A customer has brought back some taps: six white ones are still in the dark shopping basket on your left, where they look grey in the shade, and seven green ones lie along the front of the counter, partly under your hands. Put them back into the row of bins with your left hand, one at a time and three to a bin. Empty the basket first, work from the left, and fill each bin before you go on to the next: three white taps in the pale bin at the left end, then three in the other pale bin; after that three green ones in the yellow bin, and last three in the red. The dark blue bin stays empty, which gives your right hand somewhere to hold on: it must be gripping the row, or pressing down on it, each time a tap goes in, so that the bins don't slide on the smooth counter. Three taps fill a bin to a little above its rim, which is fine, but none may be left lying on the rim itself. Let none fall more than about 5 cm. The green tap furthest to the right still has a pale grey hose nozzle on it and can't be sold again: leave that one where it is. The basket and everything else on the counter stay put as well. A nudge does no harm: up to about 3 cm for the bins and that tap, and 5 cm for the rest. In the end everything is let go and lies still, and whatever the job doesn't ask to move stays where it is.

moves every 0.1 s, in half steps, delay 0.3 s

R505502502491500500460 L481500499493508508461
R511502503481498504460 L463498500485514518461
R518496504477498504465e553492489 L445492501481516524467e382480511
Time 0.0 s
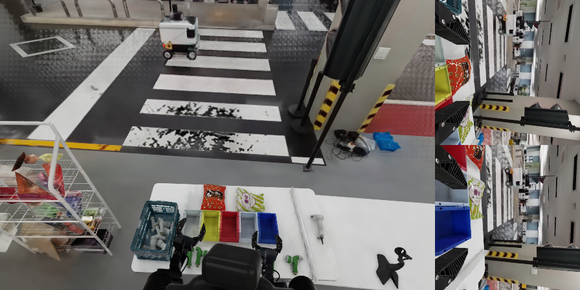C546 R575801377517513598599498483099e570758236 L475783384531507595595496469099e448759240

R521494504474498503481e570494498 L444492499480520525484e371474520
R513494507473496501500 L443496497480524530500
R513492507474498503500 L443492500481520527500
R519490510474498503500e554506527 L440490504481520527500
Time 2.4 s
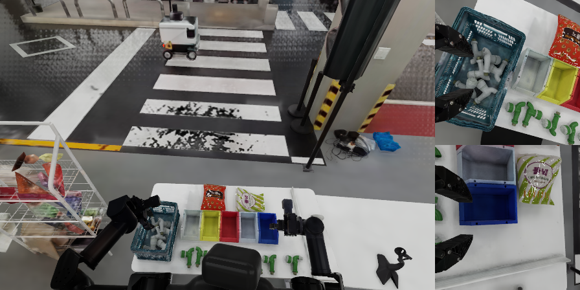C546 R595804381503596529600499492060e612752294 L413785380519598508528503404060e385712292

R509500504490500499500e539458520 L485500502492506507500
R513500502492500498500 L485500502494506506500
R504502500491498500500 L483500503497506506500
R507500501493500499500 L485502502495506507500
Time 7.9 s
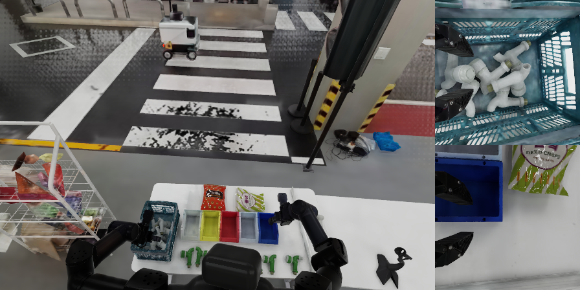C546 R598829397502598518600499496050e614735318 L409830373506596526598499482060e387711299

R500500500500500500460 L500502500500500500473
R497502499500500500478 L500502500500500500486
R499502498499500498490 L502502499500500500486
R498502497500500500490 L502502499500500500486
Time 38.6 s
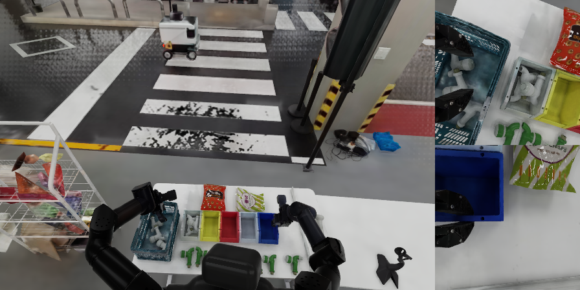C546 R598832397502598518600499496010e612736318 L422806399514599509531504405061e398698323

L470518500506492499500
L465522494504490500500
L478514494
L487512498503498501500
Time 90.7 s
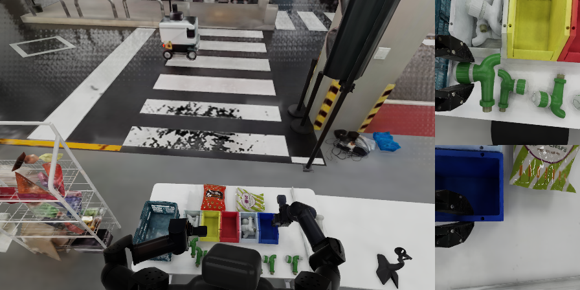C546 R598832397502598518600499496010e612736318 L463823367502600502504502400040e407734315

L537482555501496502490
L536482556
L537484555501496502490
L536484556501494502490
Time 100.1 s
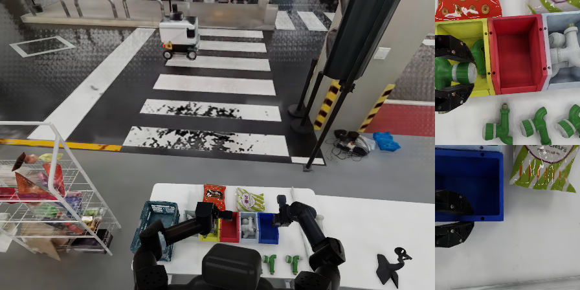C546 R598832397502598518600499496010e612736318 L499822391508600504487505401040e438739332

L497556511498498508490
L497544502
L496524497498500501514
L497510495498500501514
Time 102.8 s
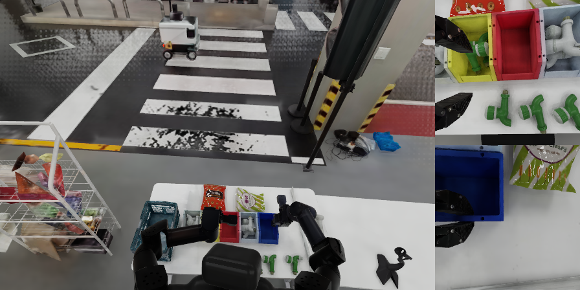C546 R598832397502598518600499496010e612736318 L499815371501600504489504401074e434742328

L505512451e496516477
L502504487
hold
hold
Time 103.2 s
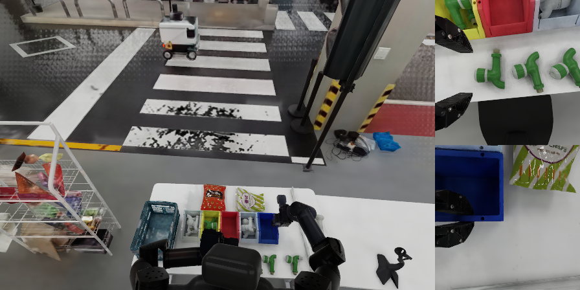C546 R598832397502598518600499496010e612736318 L500822350503600499486499401074e432750318

hold
L499522498500500500488
L499544498500500500488
L497560495498500501490
L498562497
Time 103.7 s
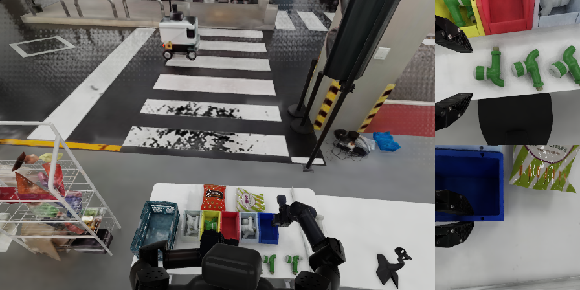C546 R598832397502598518600499496010e612736318 L501823350503600499485500401072e432751316

L498562497
L498562497499500503500
L498552497
L497540495
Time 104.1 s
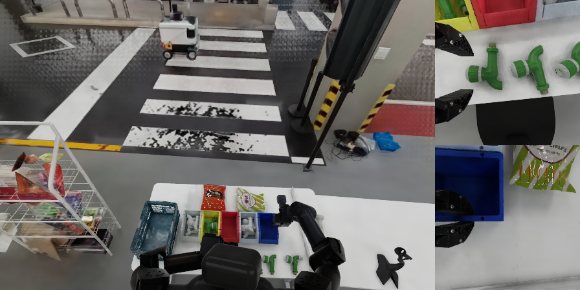C546 R598832397502598518600499496010e612736318 L501835350503600499485500401062e434755312

L497522499498498501462
L499508498498498501462
L500500500500500500471
L498500501500500500485
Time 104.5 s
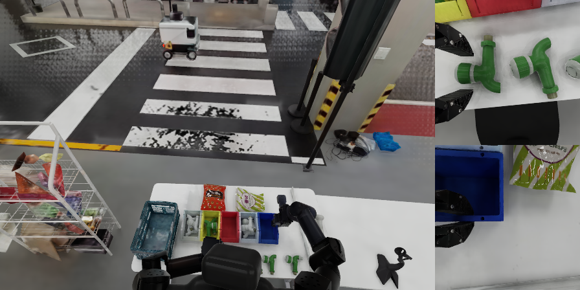C546 R598832397502598518600499496010e612736318 L500843349502600499485499401053e436757309

L500500500500500500485
L500500500500500500485
L500480500
L500458500
L501428511503500494490e475488505
L500410516505498488490e463486503
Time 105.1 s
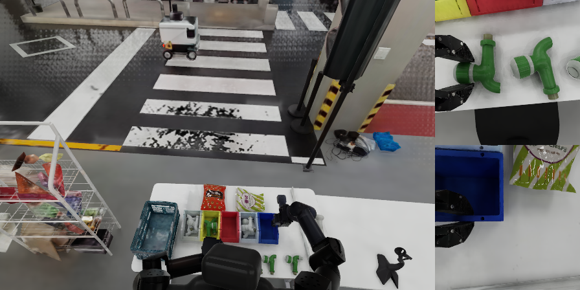C546 R598832397502598518600499496010e612736318 L500842348501600498486498401040e435757309

L497414527504496486490
L495422537504498486490
L496452530504498491490
L499482514
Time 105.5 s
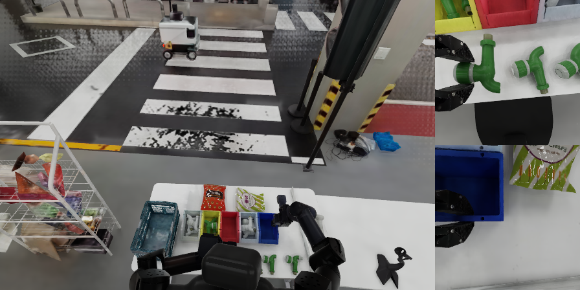C546 R598832397502598518600499496010e612736318 L500827350507600499487500401040e431755310

L502498499
hold
hold
hold
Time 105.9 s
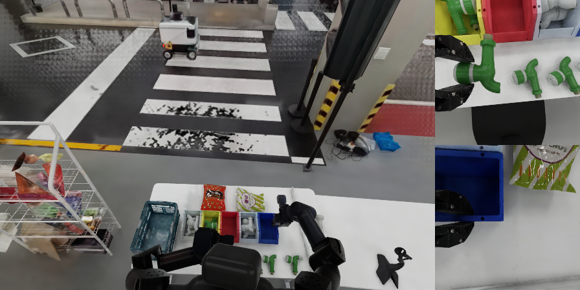C546 R598832397502598518600499496010e612736318 L499821354511599501488502401040e427753311

hold
L493500525503500498490
L485498547508498498490
L478500563510496497490
L480504562509498495490
L476506564509498495490
L476506564510496497490
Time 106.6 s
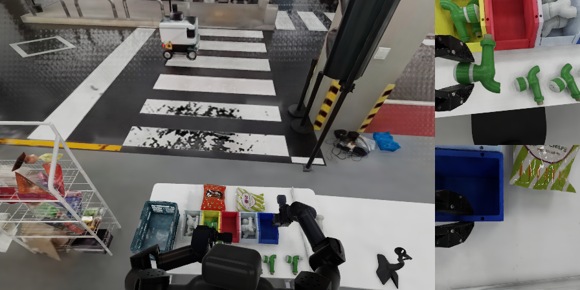C546 R598832397502598518600499496010e612736318 L497821361513599505488507401040e426752311

L478506563510496497490
L480506562509498495490
L478506563509498495490
L475508562509496495490
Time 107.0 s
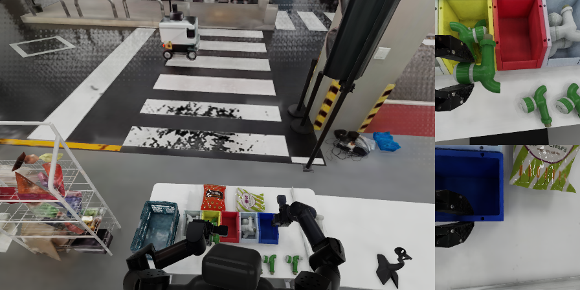C546 R598832397502598518600499496010e612736318 L494822374516598512490514402040e424751311

L478522556509496495490
L480534550510496497490
L489540525505498497490
L495538507503498498490
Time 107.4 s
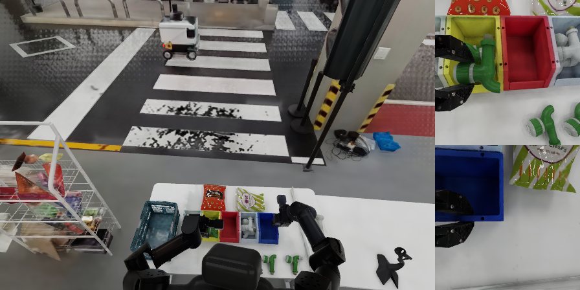C546 R598832397502598518600499496010e612736318 L490824387520596520492522403040e424751311

L498522501502498499514
L499506498500500500514
L499498498498500501512
L499494498500500500505
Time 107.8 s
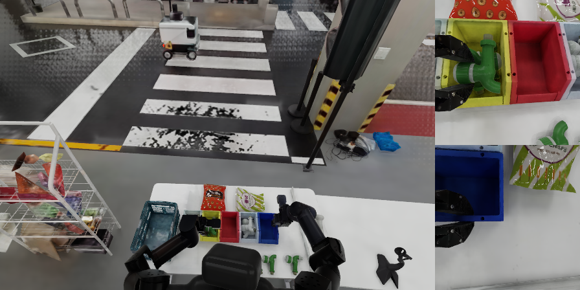C546 R598832397502598518600499496010e612736318 L488830390521595524493526404041e425752310

L501474497
L501460493
L503444489500498500522
L503436489498498501522
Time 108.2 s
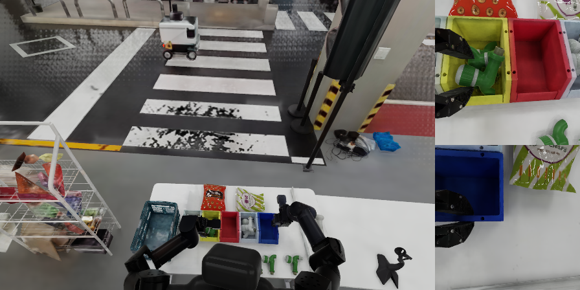C546 R598832397502598518600499496010e612736318 L488829389521595523493525403053e424752310

L522430486498498501516
L535430480498496501506
L548432475497496499500
L545436477497496499500
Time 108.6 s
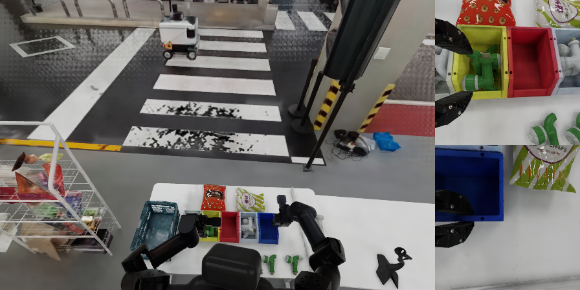C546 R598832397502598518600499496010e612736318 L488817386519596522495523403073e423750311

L528462489
L513486499
hold
hold
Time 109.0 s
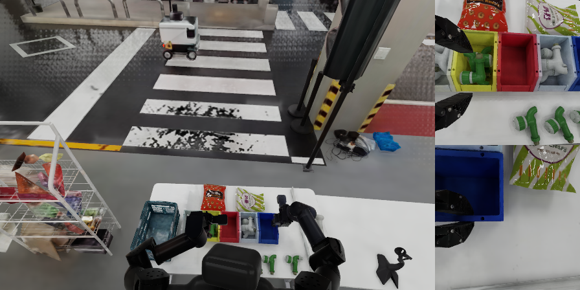C546 R598832397502598518600499496010e612736318 L496806382519596521498521402074e425749315

hold
L518514483498500497500e509510491
L564546434490496483500e527538462
L611578371479490471500e548566423
L631586333472484466500e560574395
L614568340471482468500e556562391
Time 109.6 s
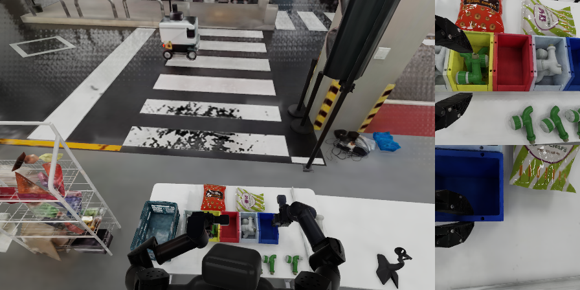C546 R598832397502598518600499496010e612736318 L502809378523595520501520402075e429752311

L570540387479486479500e536536418
L527516450491492491500e513514463
L505504488
hold
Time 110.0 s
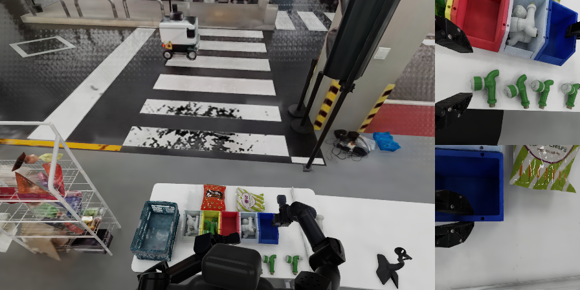C546 R598832397502598518600499496010e612736318 L524823349541591507514502401075e437763297

hold
hold
L507520501499500498489
L510540501499500498489
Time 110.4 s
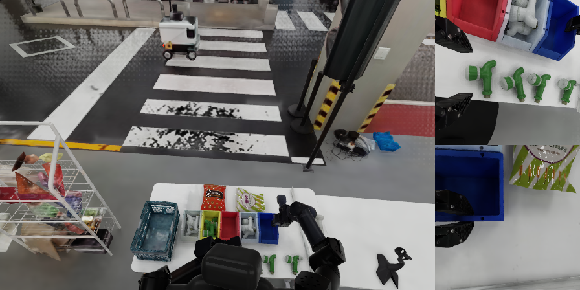C546 R598832397502598518600499496010e612736318 L524823348542591507515501401075e439764293

L508558498499498498491
L506562499
L504564495
L502562499
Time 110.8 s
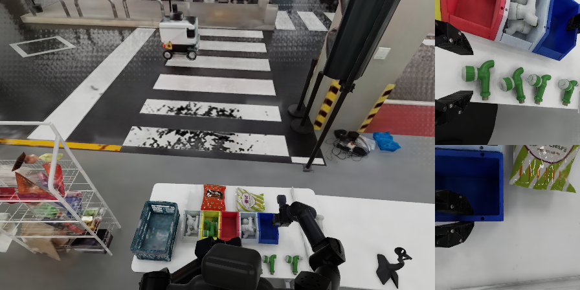C546 R598832397502598518600499496010e612736318 L526829349543590508515502401064e441765291

L499550498
L496540497
L498522497499500498461
L498510497499500498461
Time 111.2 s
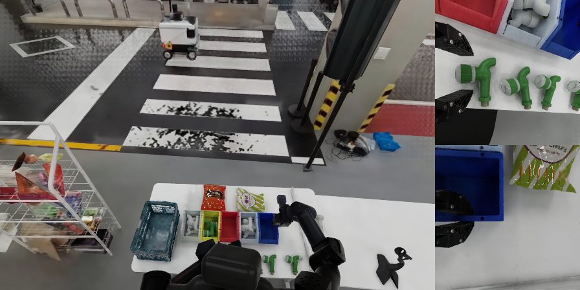C546 R598832397502598518600499496010e612736318 L527840349543590508515501401064e443766288

L497504499500500500470
L497502499500500500486
L497502499498500501485
L496504497498500501485
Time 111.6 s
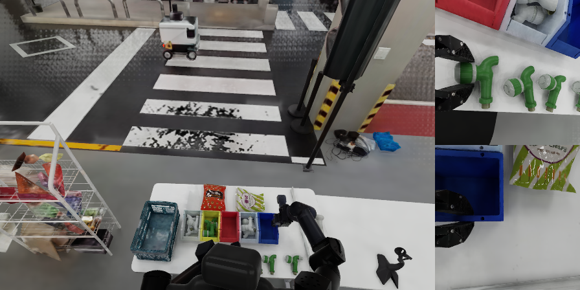C546 R598832397502598518600499496010e612736318 L527843349544589508515501401040e443766287

L498476501502500503490
L497450504
L504424528507504505490e488488548
L500416548509506509490e492482571
L504442539509504504490
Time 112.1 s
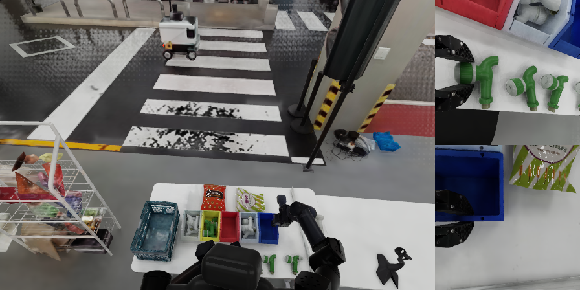C546 R598832397502598518600499496010e612736318 L526839348542590507516500401040e443765290

L507476517
L503498496
hold
hold
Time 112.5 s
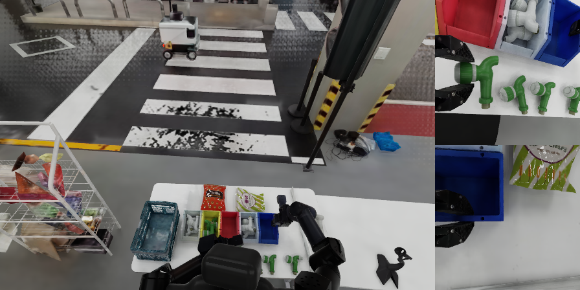C546 R598832397502598518600499496010e612736318 L526829354539591511514506401040e442764297

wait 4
L500474512502502503490
L498448524503502505490
L498446554507504505490
L495462569508504507490
L490480577508502507490
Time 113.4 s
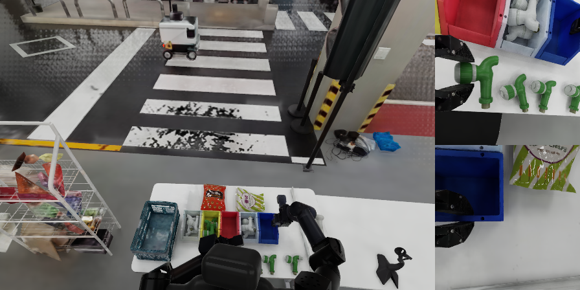C546 R598832397502598518600499496010e612736318 L525824355537592510513506401040e442762300

L491484578508502507490
L489488575507502508490
L491486578507502508490
L492486576507504508490
